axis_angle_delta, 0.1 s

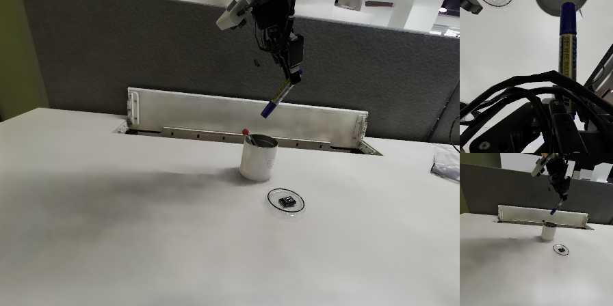R 617 58 249, 5 -50 -86, 99 16 -4, 19. Camera 100 223 311, 89 -8 -45, -4 -99 11

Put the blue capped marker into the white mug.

position: 1.5 0.4 -1.8; rotation: -0.93 -0.37 0.00 8.7; gripper: 0.0
